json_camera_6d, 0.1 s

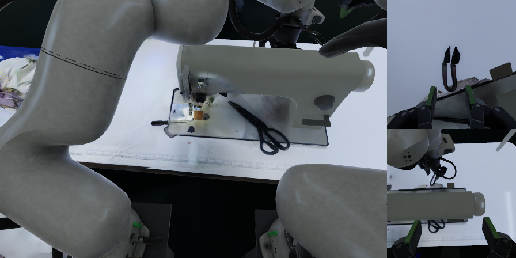R 326 -215 494, 6 3 100, 100 6 -7, 91. L 264 -202 886, -9 66 75, 85 44 -28, 47. Camera 723, -3 -51 -86
{"right": {"position": [0.326, -0.215, 0.494], "rotation": [0.067, -0.997, 0.029, 0.996, 0.065, -0.067], "gripper": 0.091}, "left": {"position": [0.264, -0.202, 0.886], "rotation": [0.516, -0.611, 0.601, 0.852, 0.441, -0.283], "gripper": 0.047}}

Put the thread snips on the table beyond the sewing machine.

{"right": {"position": [0.326, -0.215, 0.494], "rotation": [0.067, -0.997, 0.029, 0.996, 0.065, -0.067], "gripper": 0.091}, "left": {"position": [0.260, -0.189, 0.904], "rotation": [0.517, -0.615, 0.595, 0.852, 0.439, -0.286], "gripper": 0.048}}
